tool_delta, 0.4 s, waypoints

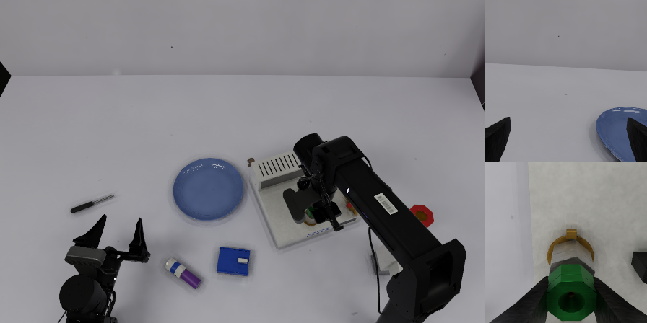R 171 777 336, 1 100 0, -35 1 94, 32. L -280 744 292, 14 0 99, 99 -9 -14, 88. Camera 877, 0 85 52, 100 1 0

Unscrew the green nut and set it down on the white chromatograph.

R502500481499502500488 L500500500
